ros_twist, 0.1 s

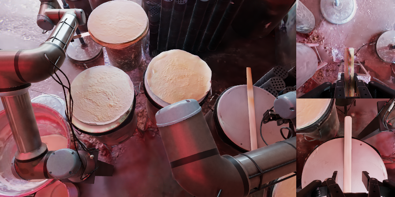R 224 -578 982, -4 0 -100, 8 100 0, 56. L 759 495 822, 0 -4 -100, 93 36 -1, 20. Camera -31 -34 1775, 39 1 -92, 6 -100 1

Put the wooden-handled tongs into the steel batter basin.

right_twist: {linear: {x: 0.000, y: 0.000, z: 0.000}, angular: {x: 0.00, y: 0.00, z: 0.00}}
right_gripper: {position: 0.056}
left_twist: {linear: {x: -0.023, y: 0.047, z: 0.000}, angular: {x: 0.00, y: 0.00, z: 0.00}}
left_gripper: {position: 0.000}
